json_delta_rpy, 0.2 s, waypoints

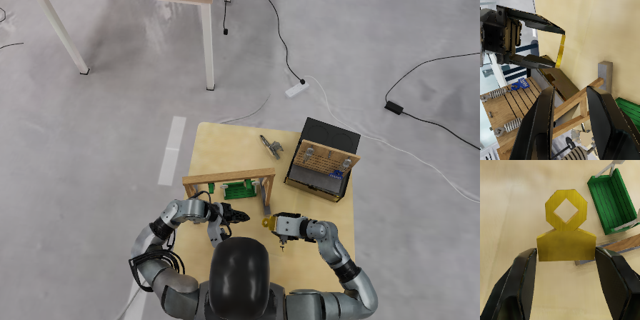R 232 -96 123, 23 70 -68, 97 -9 23, 43. L 228 7 176, 5 -79 -61, 4 61 -79, 25. Camera 9 22 1073, 42 1 -91, 7 -100 2

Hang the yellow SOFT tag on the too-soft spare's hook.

{"right": {"position": {"x": 2.0, "y": 12.4, "z": 4.1}, "rotation": {"roll": 0.0, "pitch": -0.4, "yaw": 0.7}, "grip": 0.01}, "left": {"position": {"x": 2.2, "y": 0.4, "z": 0.3}, "rotation": {"roll": 0.8, "pitch": -2.0, "yaw": -0.5}}}
